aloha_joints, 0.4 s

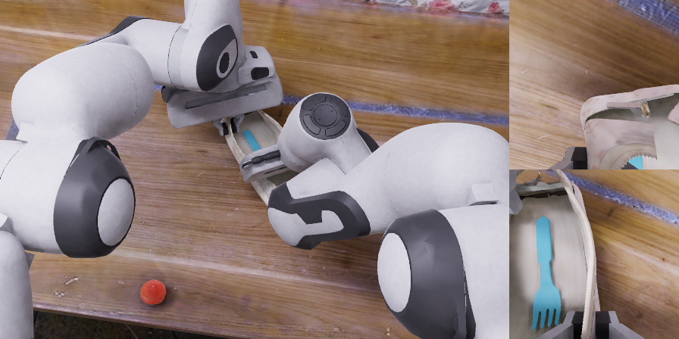R joints 1 37 17 -117 -31 168 60, 596 -30 64, 26 12 -96, 45 -89 1, 5. L joints 1 51 -16 -81 3 115 10, 648 93 68, -30 -12 -95, 39 -92 -1, 6. Camera 23 -36 1112, 46 6 -88, 13 -99 0
[0.018, 0.895, -0.278, -1.414, 0.044, 2.004, 0.166, 0.08, 0.013, 0.650, 0.288, -2.045, -0.545, 2.932, 1.055, 0.06]

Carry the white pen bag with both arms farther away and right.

[0.026, 0.876, -0.289, -1.441, 0.023, 2.005, 0.158, 0.03, -0.006, 0.620, 0.314, -2.077, -0.526, 2.912, 1.038, 0.00]
